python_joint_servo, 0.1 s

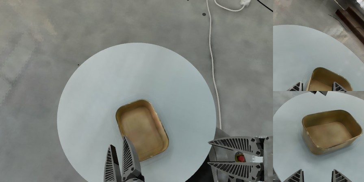R joints -64 -67 -32 -143 31 -46 40, 384 1 133, 18 67 -72, 98 -6 20, 39. L joints 135 7 5 -159 -51 26 49, 398 235 127, 83 14 -54, 44 -76 48, 38. Camera 328 185 705, 35 2 -94, 2 -100 -1
right.servo_j([-1.120, -1.176, -0.557, -2.501, 0.538, -0.811, 0.698])
right.gripper.move(0.039)
left.servo_j([2.350, 0.121, 0.082, -2.772, -0.883, 0.461, 0.852])
left.gripper.move(0.038)

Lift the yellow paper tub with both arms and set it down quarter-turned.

right.servo_j([-1.038, -1.116, -0.647, -2.446, 0.464, -0.786, 0.775])
left.servo_j([2.318, 0.109, 0.101, -2.766, -0.838, 0.518, 0.869])
left.gripper.move(0.040)
